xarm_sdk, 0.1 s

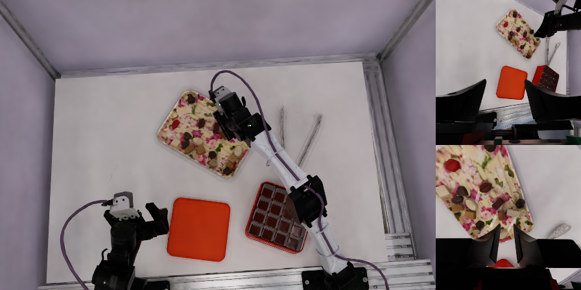R 502 -17 81, 46 24 -85, 52 -86 4, 33. L 215 237 225, 80 -19 -57, 3 -93 36, 96. Camera 32 60 1455, 29 -2 -96, -7 -100 0
right.set_servo_cartesian([501.7, -16.6, 81.0, 177.7, -31.3, 32.2])
right.set_gripper_position(289)
left.set_servo_cartesian([215.2, 236.9, 225.0, 147.8, -48.0, 27.0])
left.set_gripper_position(850)

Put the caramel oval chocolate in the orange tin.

right.set_servo_cartesian([495.4, -1.0, 67.0, 180.6, -31.1, 35.9])
right.set_gripper_position(299)
left.set_servo_cartesian([215.3, 236.9, 225.2, 147.7, -48.0, 27.0])
